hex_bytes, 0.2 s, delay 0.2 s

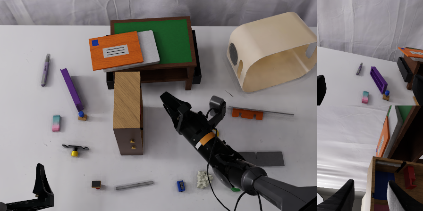R 24 759 392, -62 6 79, 16 99 5, 38. L -306 742 207, -11 2 99, 98 -17 11, 100. Camera 972, 0 89 45, 100 0 0

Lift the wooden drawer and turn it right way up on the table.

78480D7F882F7BE864A07800800800800800800000
